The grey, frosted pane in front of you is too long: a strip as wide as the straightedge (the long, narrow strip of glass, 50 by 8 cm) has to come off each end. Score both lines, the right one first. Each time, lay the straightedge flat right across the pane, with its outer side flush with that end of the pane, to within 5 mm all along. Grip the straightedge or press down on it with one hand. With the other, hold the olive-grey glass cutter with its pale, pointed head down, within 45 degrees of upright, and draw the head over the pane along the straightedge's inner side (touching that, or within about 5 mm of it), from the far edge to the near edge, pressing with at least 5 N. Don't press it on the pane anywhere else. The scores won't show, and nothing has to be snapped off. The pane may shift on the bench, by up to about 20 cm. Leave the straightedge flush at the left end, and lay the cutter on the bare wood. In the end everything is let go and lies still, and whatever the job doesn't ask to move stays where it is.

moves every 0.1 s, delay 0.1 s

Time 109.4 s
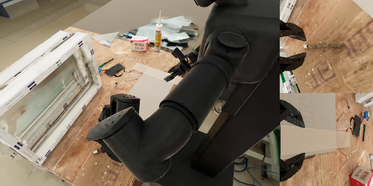C548 R543692460443577529546500589080e658612441 L453687329463591482544500410039e501572281

R501502505
R501502504
R501502504
R501502503
R501502504
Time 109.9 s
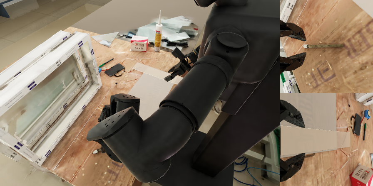C548 R544693462443577529546500589080e658611441 L453687329463591482544500410039e501572281

R501503504
R501502503
R501503502
R500503502
R501504503
